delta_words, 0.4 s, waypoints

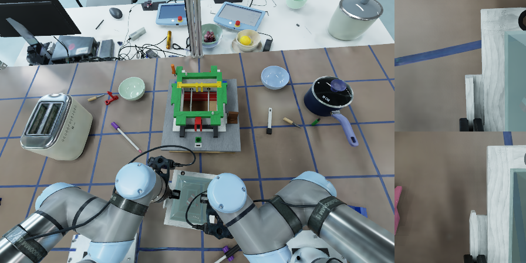R 38 692 39, 0 100 -1, -99 0 14, 6. L -154 693 68, 0 100 0, 99 0 -15, 6. Camera 795, -5 91 41, 100 6 0

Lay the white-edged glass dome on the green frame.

R right 4 up 181 away 46 tipaway 0 close 6 L right 5 up 181 away 44 tipaway 0 close 6
